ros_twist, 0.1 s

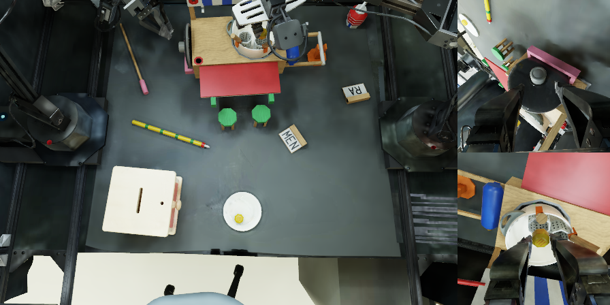R 200 -40 186, 2 0 -100, -40 92 -1, 22. L 235 196 127, -52 -54 -66, 77 5 -64, 39. Camera -239 26 818, 22 1 -97, 2 -100 -1

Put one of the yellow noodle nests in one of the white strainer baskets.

right_twist: {linear: {x: -0.007, y: 0.002, z: -0.049}, angular: {x: 0.00, y: 0.00, z: 0.00}}
right_gripper: {position: 0.011}
left_twist: {linear: {x: 0.000, y: 0.000, z: 0.000}, angular: {x: 0.00, y: 0.00, z: 0.00}}
left_gripper: {position: 0.039}
